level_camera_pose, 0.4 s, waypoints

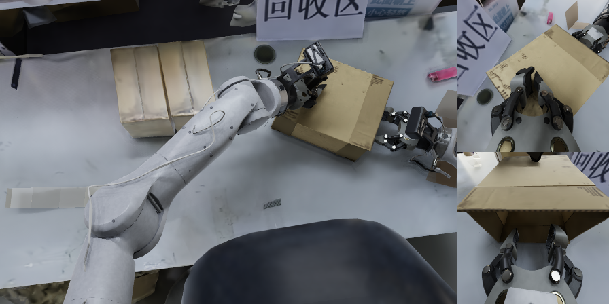R 366 916 287, -90 26 36, 38 0 93, 59. L 219 835 357, 78 49 39, 45 0 -89, 0. Camera 969, 0 97 23, 100 0 0
R591729322410526536538500593059 L555709339578549539545500411000

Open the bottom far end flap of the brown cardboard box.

R595729321411526537538500593050 L554710339577550539545500411000
